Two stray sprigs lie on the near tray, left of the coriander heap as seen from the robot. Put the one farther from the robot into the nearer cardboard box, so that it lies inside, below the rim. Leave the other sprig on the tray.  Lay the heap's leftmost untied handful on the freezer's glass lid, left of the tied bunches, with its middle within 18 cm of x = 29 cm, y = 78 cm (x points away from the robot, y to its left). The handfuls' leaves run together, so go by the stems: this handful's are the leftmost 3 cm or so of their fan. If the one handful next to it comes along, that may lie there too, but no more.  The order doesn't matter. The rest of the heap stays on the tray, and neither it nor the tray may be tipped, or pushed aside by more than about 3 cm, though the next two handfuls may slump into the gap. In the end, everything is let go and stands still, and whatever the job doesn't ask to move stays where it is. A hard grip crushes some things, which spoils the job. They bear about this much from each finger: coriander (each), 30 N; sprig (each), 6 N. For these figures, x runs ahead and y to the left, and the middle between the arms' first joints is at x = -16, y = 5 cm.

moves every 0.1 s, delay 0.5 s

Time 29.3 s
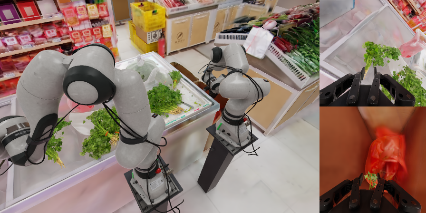C546 R611808556472596502572519567049e606642506 L338688363483585549540460583034e448567351

R501518502
R502516502
R501515502
R501509501
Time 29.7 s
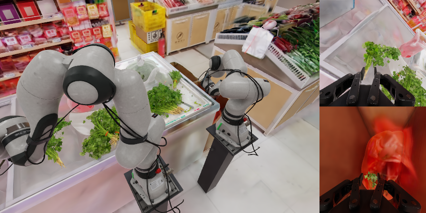C546 R611821556472596502571519567049e607656505 L338688363483585549540460583034e448567351

R501503501
R502499501
hold
hold
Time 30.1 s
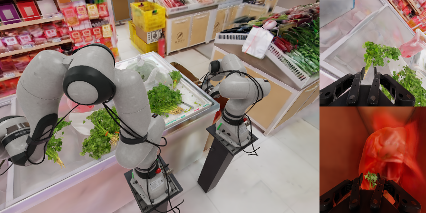C546 R611828557472596502571519567049e607663504 L338688363483585549540460583034e448567351

hold
hold
hold
R500500500500500500520
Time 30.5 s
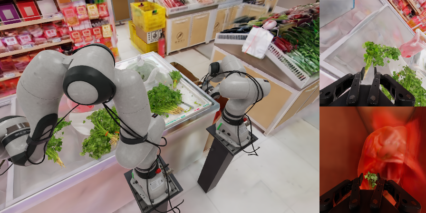C546 R611828557472596502571519567049e607665503 L338688363483585549540460583034e448567351

R500500500500500500520
R500500500500500500518
R500500500500500500508
hold
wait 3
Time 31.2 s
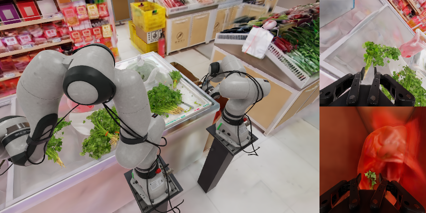C546 R611828557472596502571519567070e607665503 L338688363483585549540460583034e448567351

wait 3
R500491500
R500482500
R500470500
R499467499
R499455498
R499444498
R498431499
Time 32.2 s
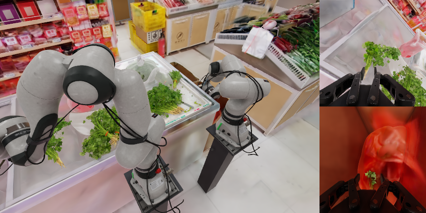C546 R611826557473596502572519567070e607661504 L338688363483585549540460583034e448567351

R499429498
R499431496
R500431496
R499436496
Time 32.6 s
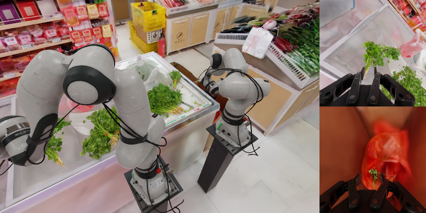C546 R611808557473596502572519567070e607644505 L338688363483585549540460583034e448567351

R499442497
R500461497
R500475498
R500491498
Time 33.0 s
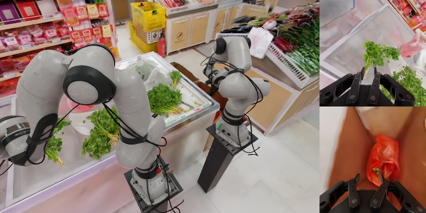C546 R611779558472596503572519567070e606618502 L338688363483585549540460583034e448567351

R500498499
hold
hold
hold
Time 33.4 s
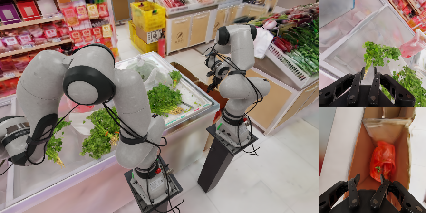C546 R611761557472596503572519567070e604602496 L338688363483585549540460583034e448567351

hold
hold
hold
hold
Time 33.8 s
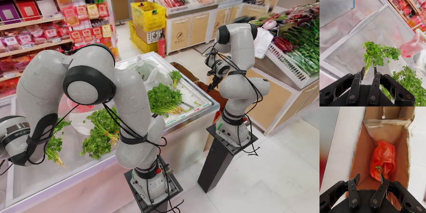C546 R611760557472596502572519567070e604601495 L338688363483585549540460583034e448567351

hold
hold
hold
hold
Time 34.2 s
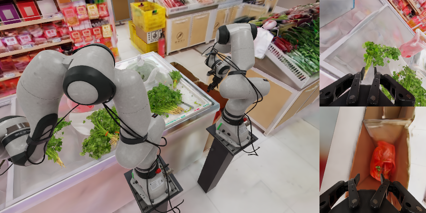C546 R611760557472596502571519567070e604601495 L338688363483585549540460583034e448567351

hold
hold
hold
hold
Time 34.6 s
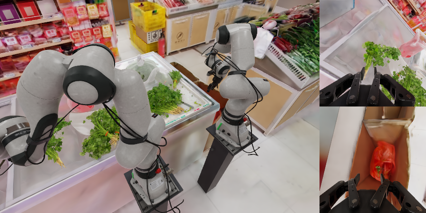C546 R611760557472596502572519567070e604601495 L338688363483585549540460583034e448567351

done
